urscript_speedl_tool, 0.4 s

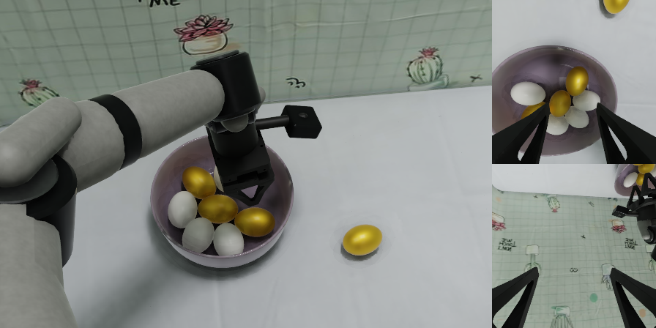R 274 448 315, -18 60 78, -98 -3 -21, 89. L 1 735 436, 15 98 -11, 25 -15 -96, 58. Camera 848, 0 84 54, 100 0 0

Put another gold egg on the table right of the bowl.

speedl(in_tool([0.000, 0.000, 0.000, 0.00, 0.00, 0.00]), a=5) # right
rq_move(3) # right
speedl(in_tool([-0.005, 0.008, 0.088, -0.02, -0.06, 0.31]), a=5) # left
rq_move(87) # left
